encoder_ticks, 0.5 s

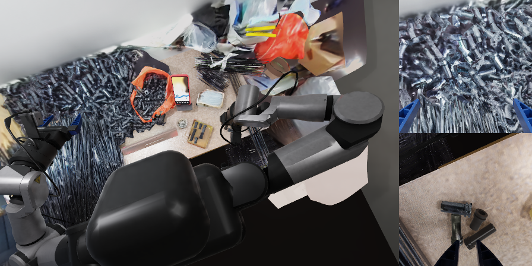R joints -80 -105 96 -141 102 -59 -10, 216 -319 61, 0 0 -100, 38 93 0, 18. L joints -2 61 24 -132 -116 -70 -101, 436 310 232, 77 -24 -59, -29 -96 0, 102. Camera 102 -119 875, 15 -5 -99, -35 -94 -1
1135,849,3139,442,3205,1381,1930,18,2025,2744,2326,542,724,1250,894,102

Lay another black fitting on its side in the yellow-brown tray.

1157,832,3157,463,3217,1413,1887,18,2025,2744,2326,542,724,1250,894,102
